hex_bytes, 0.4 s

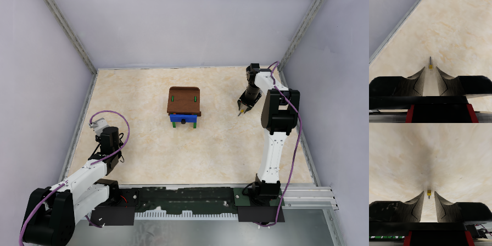R 291 845 546, 8 99 8, 76 -1 -65, 28. L -374 814 363, -47 52 71, 83 0 55, 28. Camera 862, -2 88 48, 100 3 0

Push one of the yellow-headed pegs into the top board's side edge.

7FB8117FB7ED8077EAB6E800800800800800800AB9
